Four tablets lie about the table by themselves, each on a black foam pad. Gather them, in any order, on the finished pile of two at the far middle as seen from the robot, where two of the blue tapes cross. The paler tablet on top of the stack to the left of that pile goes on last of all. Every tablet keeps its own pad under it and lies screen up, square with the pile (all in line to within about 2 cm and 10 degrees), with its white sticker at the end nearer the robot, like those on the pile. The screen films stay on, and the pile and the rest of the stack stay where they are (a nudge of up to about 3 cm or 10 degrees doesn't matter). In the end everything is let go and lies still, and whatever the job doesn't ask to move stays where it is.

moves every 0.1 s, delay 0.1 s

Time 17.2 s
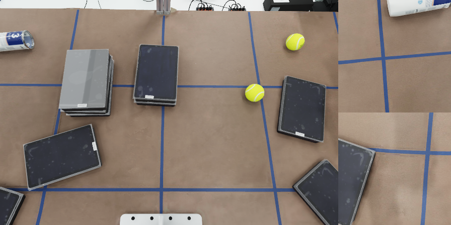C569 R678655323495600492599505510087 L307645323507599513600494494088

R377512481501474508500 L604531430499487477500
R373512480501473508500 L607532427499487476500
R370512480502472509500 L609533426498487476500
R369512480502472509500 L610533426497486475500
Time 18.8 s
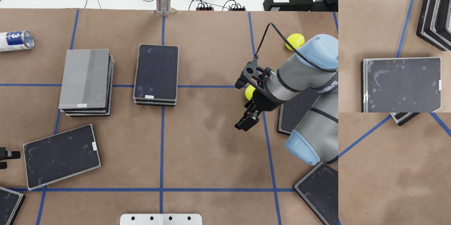C569 R556667306477597489549521585087 L386672273555581519577441526088

R368512482507473509500
R368512482507473509500
R368512482507473509500
R368512482507473509500
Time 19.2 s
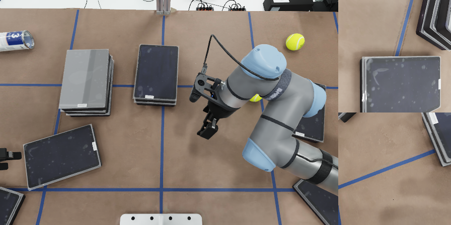C569 R524671302473596489527519594087 L387672272556581519576441527088

R368512482508473509500
R368512482508473509500
R368511482509473509500
R368511481509473509500
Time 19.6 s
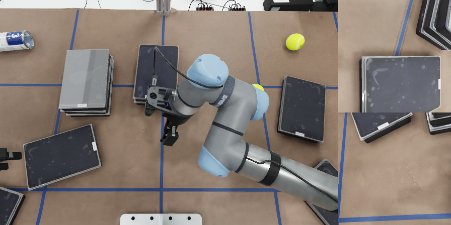C569 R493674298468594488504514599087 L387672272556581519576441527088

R370511482509474509500
R372511482509474509500
R389510486508478508500
R404510489507481507500
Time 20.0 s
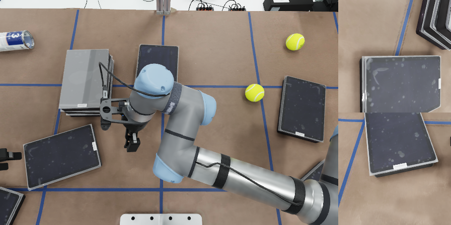C569 R462677294464592487481506598087 L387672272556581519576441527088

R434507492505487505500
R458504495503491503500
R477502497502495502500
R488500498
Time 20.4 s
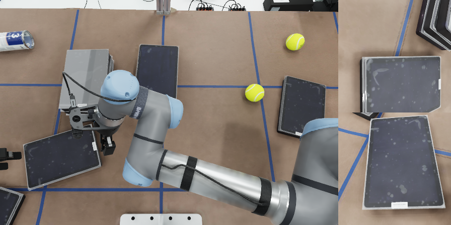C569 R445679292462591487470501595087 L387672272556581519576441527088

R494500499
R496499500
R498499500
hold
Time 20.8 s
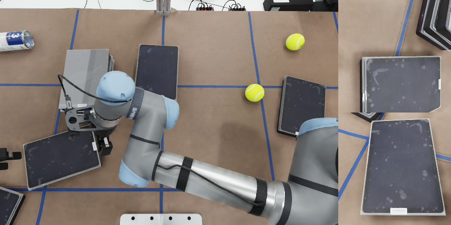C569 R442679292461591487467500595087 L387672272556581519576441527088

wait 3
R501514500 L501514500
R502529499 L503528500
R502545500 L504543500
R501557500 L505555499
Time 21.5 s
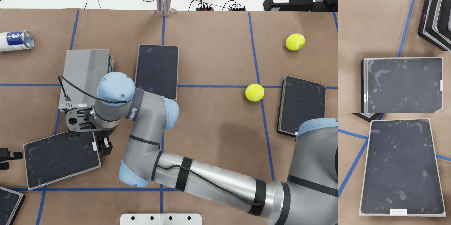C569 R442682292461591487467499594087 L387675273555581519576441527088

R501549500 L504548499
R500538500 L503538499
R499533499 L504533499
R497531498 L505531500
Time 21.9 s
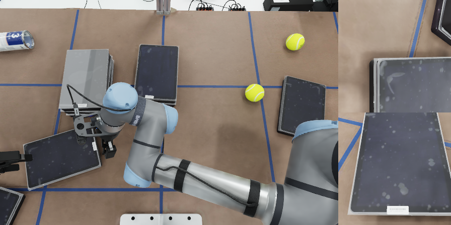C569 R442693292461591487467499594087 L388686273555581519576441527088

R496524498 L506524500
R496518498 L507517500
R495511498 L509510501
R494506498 L510505501
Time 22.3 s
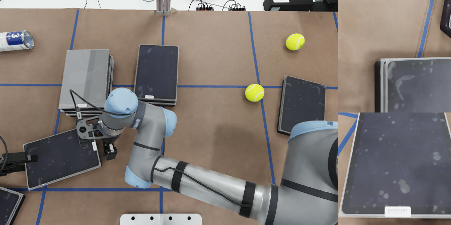C569 R441699291461591487467499594087 L388692273555581519576441527088

R492503497 L511502502
R490500496 L512500502
R490498496 L511499502
R491497495 L512497501
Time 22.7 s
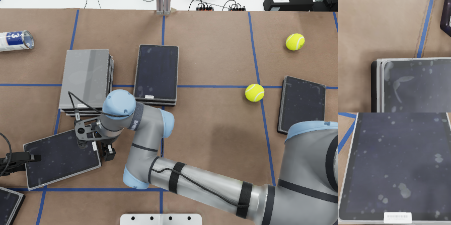C569 R440700290461591487467499594087 L390693274555581519576441527088

R493497496 L510497501
R494497497 L508497500
R496496497 L507496500
R496494497 L507494500
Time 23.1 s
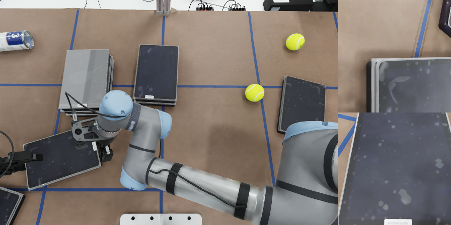C569 R438700290461591487467499595088 L392692274555581519577442527088

R496489497 L507489500
R496484497 L507484500
R495477498 L506476500
R496472498 L507471501
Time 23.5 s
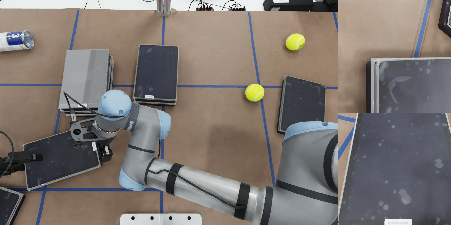C569 R438698290462592487468500595088 L391691274554582519577443528088

R496470499 L507469501
R497470499 L507469501
R497476499 L508475501
R497483499 L508481501
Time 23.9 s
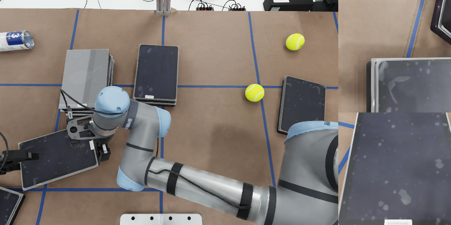C569 R438693290462592487468500595088 L391686274554582519577443528088

R497488499 L508487501
R497492499 L507491501
R497494499 L507493501
R497495499 L507494500
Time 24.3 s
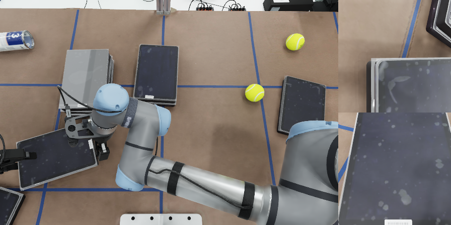C569 R438690290462592487468500595088 L391683274554582519577443528088

R497496499 L507494500
R497496499 L507495500
R497496499 L508495501
R497496499 L508495501
R497496499 L508495501
R497496499 L507495501
R497496499 L507495501
R497496499 L507495501
R497496499 L507495501
R505496496500502501500 L515495501501503499500
R513495493500504501500 L522494502501505498500
R529494488500508501500 L535494504501509498500
R542494484500512500500 L547493505501513498500
R553494480500515501500 L557493506501516498500
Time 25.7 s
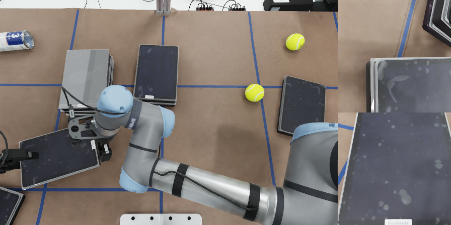C569 R442690289461592489471500596088 L394683274555582517578443525088

R560494477500517501500 L563492507500518498500
R564494476500518501500 L568492507500519498500
R566494476500519501500 L571492508500520499500
R567494475500519501500 L573491508500520499500
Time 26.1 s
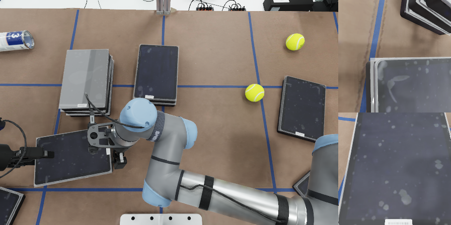C569 R456689284460592494484499599088 L407683276557582510580442514088

R567494475500520501500 L574491508501520499500
R567494475500520501500 L576492507501521498500
R567494475500520501500 L577492507500521498500
R567495475500520501500 L578494506500521498500
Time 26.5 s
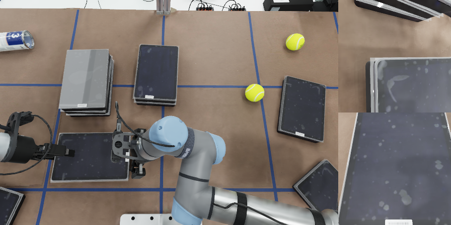C569 R472689278460592500500500600088 L423682278558582501582442501088

R566496475500520501500 L579496506500521498500
R559504478500519501500 L573503505500519499500
R552511480500517501500 L567510504500518499500
R538517486500513501500 L552516503500514499500
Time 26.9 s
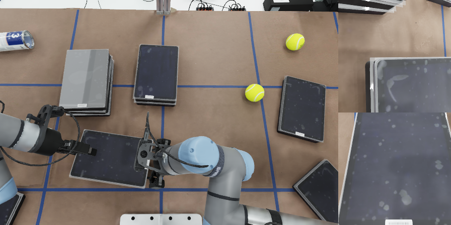C569 R489689272461592507516500599088 L440682280557581491581442488088

R526521490500509501500 L539521501500511499500
R515523494500506501500 L527524498500507499500
R507524497501503501500 L518525497500504499500
R502518499 L512519496500503499500
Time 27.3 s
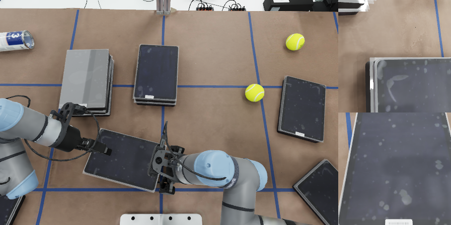C569 R497694269462592510525500597088 L449687282556582486579442481088

R499512500 L509512496
R498506501 L508505496
R498501501 L507501496
R500500500 L500500500500500500500
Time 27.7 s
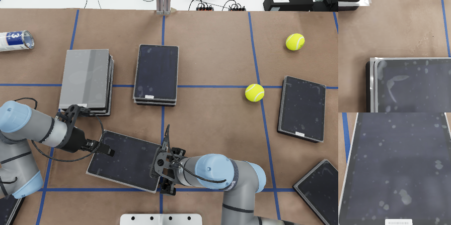C569 R497698268461592511526499597088 L449691282556582486580443480088

L500500500
L499500500
hold
hold
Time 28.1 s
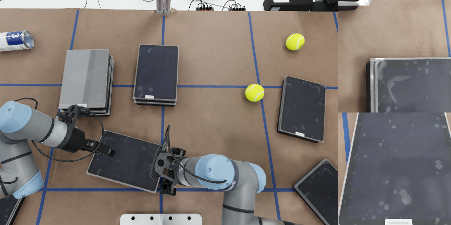C569 R497698268461592511526499597088 L449692282556582486580443480088

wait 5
R503500500 L498499501
R505500499 L496498501
R509500498 L492498502
R512499497 L488499504
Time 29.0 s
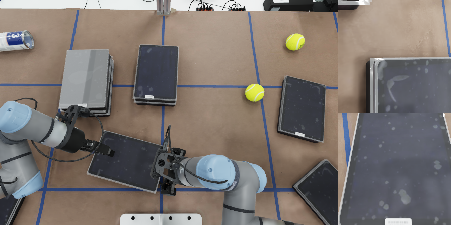C569 R497698268461591511526499597087 L449692282556582486579443480088

R511489497 L489487504
R508478497 L491475503
R498456503494499498500 L497455486510499508500
R490438509489498496500 L503439469519497515500
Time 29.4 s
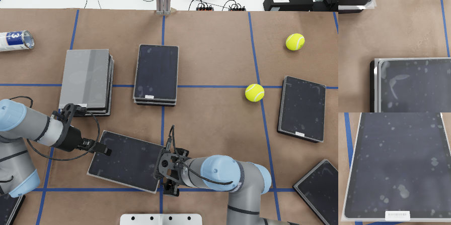C569 R500696268461591511526499597087 L447689282556582486579443480088

R465435529473496493500 L514453453528496522500
R441436546458494490500 L523471439534495527500
R425440556449493488500 L529483433537494529500
R417442562444493486500 L532489430538494530500
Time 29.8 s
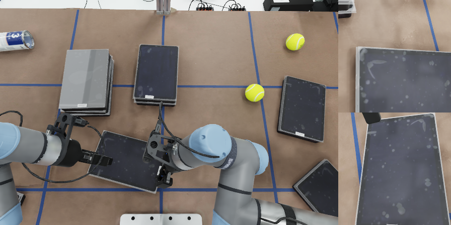C569 R493683273466594493523516596087 L451679273543590505588460474088

R428456554451492485500 L531495436532494528500
R441470545459492485500 L530500443527493526500
R460481531473494489500 L522500459519495519500
R476489519483496493500 L515501473512497512500
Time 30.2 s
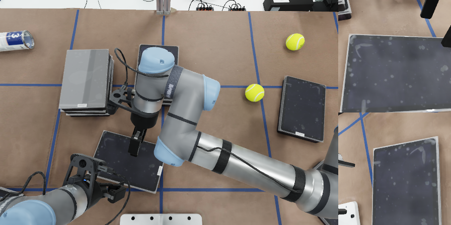C569 R476674285480586453521550584087 L458678258519593532596490473088

R487493510491498496500 L509500484507499507500
R494496505495499498500 L505500491503500503500
R497498503 L502500495
R499498502 L501500497
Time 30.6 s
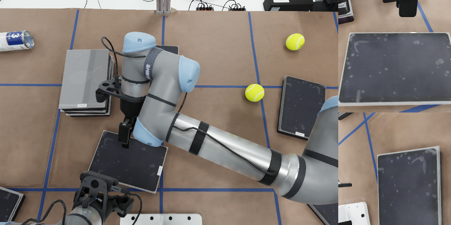C569 R471672289485581444521558579087 L461678253511591539597499474088

hold
hold
hold
hold
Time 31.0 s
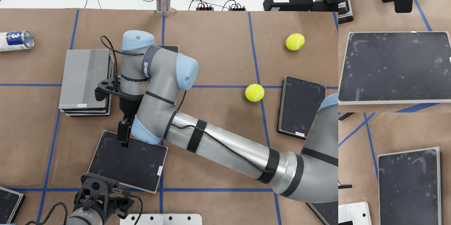C569 R471672289486581443521559578087 L462678253511591539597500474088

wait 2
R501515498 L500508501
R501530497501500501500 L500516502
R502547496 L500531503500499501500
R502560495 L499545504
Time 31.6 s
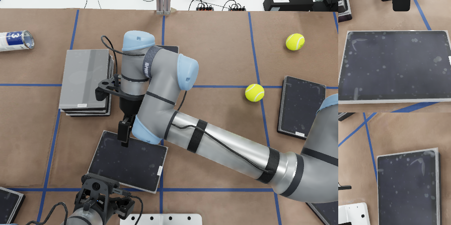C569 R471674289485581443521559578087 L462680252511591539596499474088

R501550496 L500548504
R501537496 L500547504
R501525497 L500538503
R500517497 L499529503
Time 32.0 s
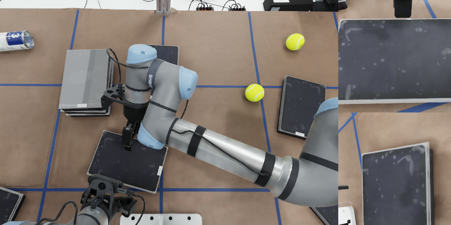C569 R471685289485581444521558579087 L462689253511592539597500474088

R499520496 L500527504
R499525495 L500528505
R498521493 L500523506
R497516491 L500518506
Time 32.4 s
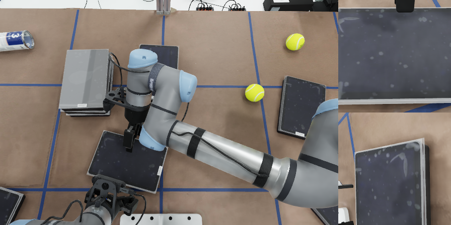C569 R471690288485581444521558579087 L462697253510592539597500474088

R497510490 L501511507
R496505489 L501506509
R496503488 L502503511
R496501487 L502501513
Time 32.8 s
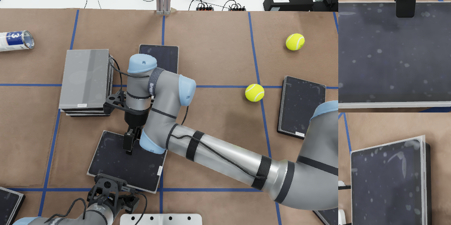C569 R471693287485581444521558579087 L462700254510592539597500474088

R497501487 L501500512
R497501488 L501499511
R498501490 L501499509
R498501492 L500499507
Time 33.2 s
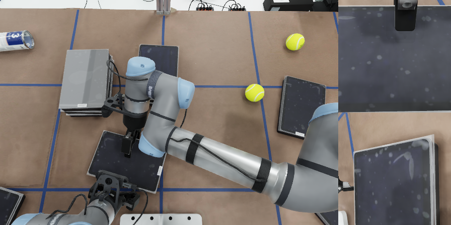C569 R470692284485581444521558579087 L463700256510592539597500474088

R498499493 L500498506
R498498494 L500496505
R498493494 L500491505
R498488494 L500486505
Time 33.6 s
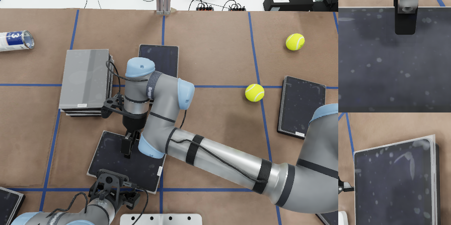C569 R470692284485582444521558579088 L463700257510592538597500474088

R498481494 L501478505
R498475495 L501473505
R498474495 L501471505
R498473495 L500471505
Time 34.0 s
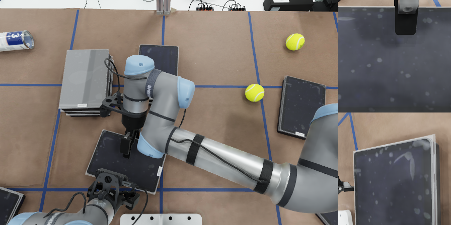C569 R470688284485582444521558579088 L463696256510592538597500474088

R498480495 L500478505
R498486495 L500484505
R498492495 L501490505
R498496495 L501494505
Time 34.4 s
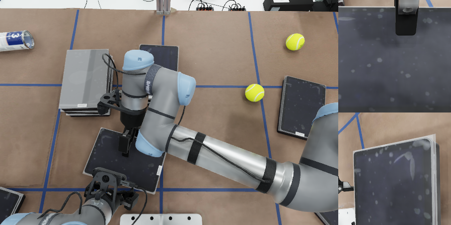C569 R470683284485582444521557579088 L463691257510592538597500474088

R498498495 L501496504
R498499495 L501497504
R498499495 L501497504
R498499495 L501497504
R498499495 L501497505
R498499495 L501498505
R498499495 L501498504
R498499495 L501498504
R498500495 L501498504
R498500495 L501498504
R504495499499501500500 L504493509502501499500
R509491503499504500500 L507489514502504499500
R520482511499509500500 L514481524502509499500
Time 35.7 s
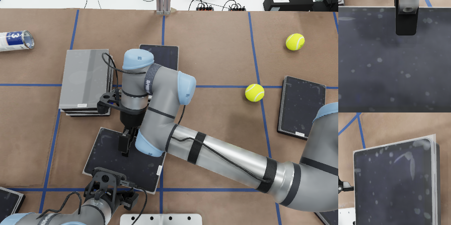C569 R470682284485582444521558579088 L463690257510592538597500474088

R530475518499513500500 L520473532502513499500
R537470524499516501500 L524467539501516500500
R542466527499519501500 L527463544501519500500
R544464529499520501500 L529461547501520500500
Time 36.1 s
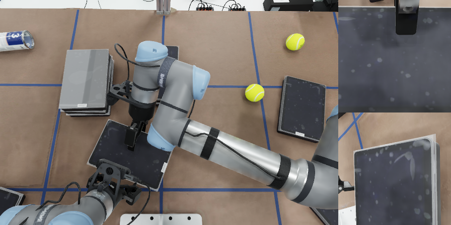C569 R475678288481582446528557577088 L466687261513592538594500466088

R546463531499521501500 L530460549501521499500
R541469538499523501500 L524466559501524499500
R535477545499526501500 L517473567502526499500
R526487549499527501500 L508484573502527499500
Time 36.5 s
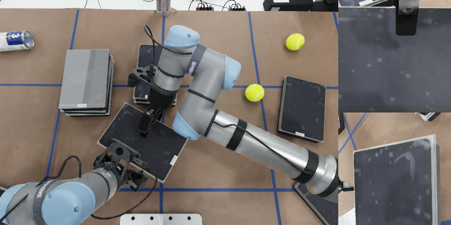C569 R487670298470582451542558570088 L473677273520592534586500448088

R518494551499527501500 L501492576502527499500
R514498551499526501500 L499495577501527499500
R513500550499526501500 L499496577501526499500
R512500550499525501500 L500496576501526499500
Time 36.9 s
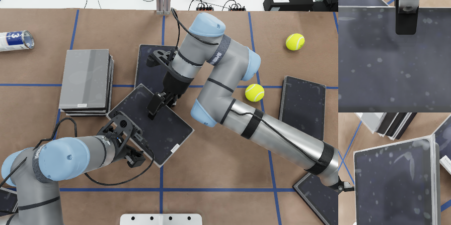C569 R493667311460582459557558559088 L473676290527592529572500431088

R512500549499525501500 L501495576501526499500
R511499548499525501500 L503495576501526499500
R511499548499525501500 L504495575501526499500
R510499547500525501500 L505494575501525499500
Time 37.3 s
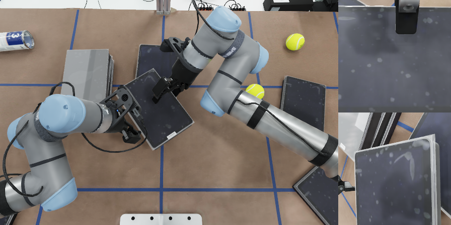C569 R497668323451581468568558545088 L473676307533592522555500417088

R510499547500525501500 L506494574501525499500
R509498547500524501500 L507494574501525498500
R508498547500524501500 L508494574501525498500
R507498547500524501500 L509494574501525498500
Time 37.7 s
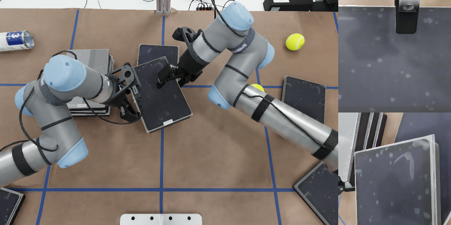C569 R500668335446581479576558529088 L473676324537592514537500407088

R505498547500524501500 L508494574501525499500
R499499547500523501500 L504497573501524499500
R493501548500523500500 L499499572500523499500
R488503544500520500500 L496501566500521499500
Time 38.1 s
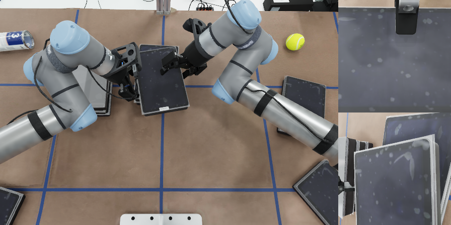C569 R502668347443581491580558513088 L474676341540592507517500401088

R484504540500518500500 L493503560500519499500
R484507532500514501500 L495507548500515499500
R486510524501510501500 L497510538501512499500
R488515516501506501500 L500514526501508499500
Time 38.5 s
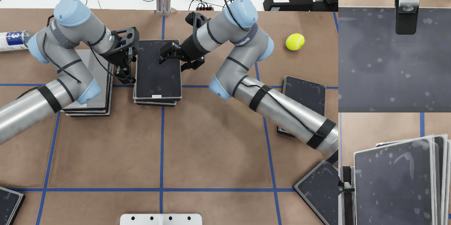C569 R501670357442582500582558500088 L472678356540592500502499400088

R490519509501504501500 L502518516501505499500
R491516504 L504514509500503500500
R492511501 L505509505
R493506499 L505504502
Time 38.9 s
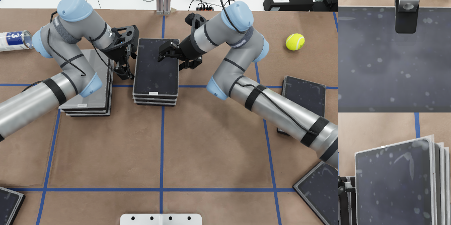C569 R500674360442582503581558496088 L471682361540592498497500400088

R493502498 L506501500
R493500497 L506500500
R493500497 L506499499
R493499496 L506499499
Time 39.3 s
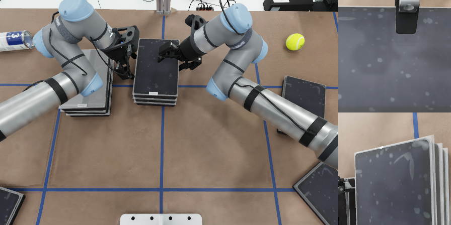C569 R500675361442581504581558496088 L471683361540592498497499400088

R493499496 L506498499
R493499496 L506498499
R493499496 L506498499
R494499496 L506498499
R494498496 L506498499
R494498496 L506498499
R496500497 L504500500
R498502497 L501502500
R502504497 L497503501
R506505497 L493503501
R510505497 L490503501
R513505498 L487502501
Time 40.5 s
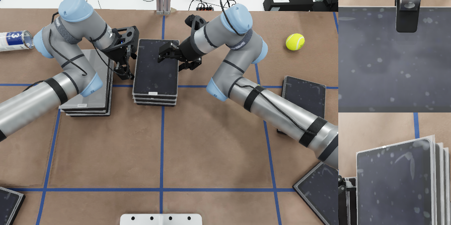C569 R500675360442581504581559496088 L470684361540591498496499400088

R512491498 L487493502
R509476499 L490481503
R527463484504493497500 L493461503
R546455469508486495500 L495445502
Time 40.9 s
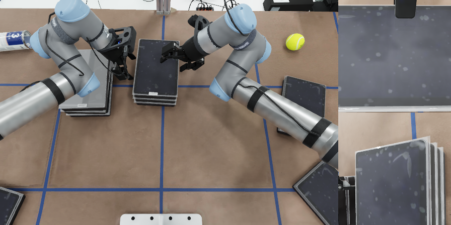C569 R502674360441581503581559497087 L468683361540591497495499400088

R571472452513477493500 L496441502
R590491440517470492500 L497442503
R602503432518466491500 L498457503
R608510428519463491500 L498471503
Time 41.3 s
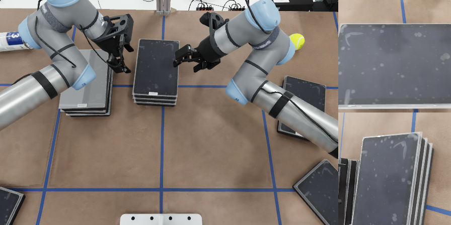C569 R516667350445584502583554515087 L468670361540591497495499400088

R610510426519462491500 L498483503
R611509426519461491500 L497491503
R612509425518461491500 L497495503
R612508425517461491500 L497497502
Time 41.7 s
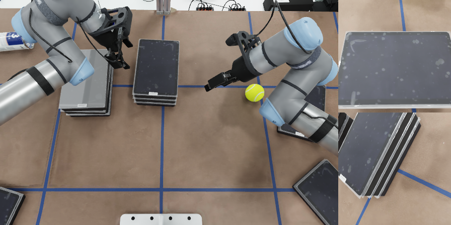C569 R543669333451587500576543548087 L468665361540591497495499400088

R612508425516460492500 L498499502
R611508425516460492500 L498500502
R611508425515459492500 L499500501
R612508425515459493500
